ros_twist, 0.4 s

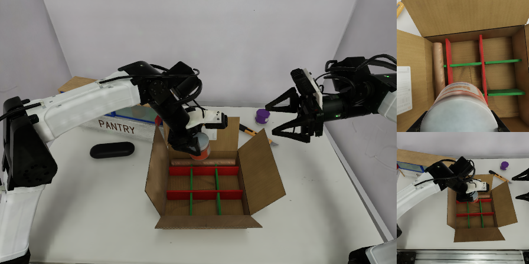R 258 -189 328, 1 96 -29, -100 1 -1, 83. L 289 -14 208, 9 -48 -87, -99 4 -12, 59. Camera -183 -18 678, 74 0 -67, 2 -100 2

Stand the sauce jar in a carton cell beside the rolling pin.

right_twist: {linear: {x: -0.070, y: -0.114, z: -0.049}, angular: {x: -0.17, y: 0.01, z: -0.40}}
right_gripper: {position: 0.084}
left_twist: {linear: {x: 0.029, y: -0.045, z: -0.110}, angular: {x: 0.13, y: 0.09, z: 0.09}}
left_gripper: {position: 0.019}
